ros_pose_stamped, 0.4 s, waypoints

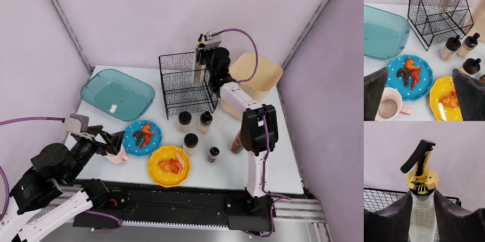R 620 -74 292, 93 35 9, 35 -94 3, 27. L 175 226 305, 94 -32 -13, -30 -94 19, 86. Camera -114 -8 864, 51 0 -86, 4 -100 2
right_pose: {position: {x: 0.6198, y: -0.0742, z: 0.2918}, orientation: {x: -0.664, y: -0.130, z: -0.727, w: 0.123}}
right_gripper: {position: 0.0266}
left_pose: {position: {x: 0.1748, y: 0.2262, z: 0.3047}, orientation: {x: 0.749, y: -0.052, z: 0.638, w: 0.171}}
left_gripper: {position: 0.0856}

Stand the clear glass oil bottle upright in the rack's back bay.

right_pose: {position: {x: 0.6274, y: -0.0751, z: 0.2698}, orientation: {x: -0.672, y: -0.122, z: -0.720, w: 0.124}}
right_gripper: {position: 0.0152}
left_pose: {position: {x: 0.1748, y: 0.2263, z: 0.3048}, orientation: {x: 0.749, y: -0.052, z: 0.638, w: 0.171}}
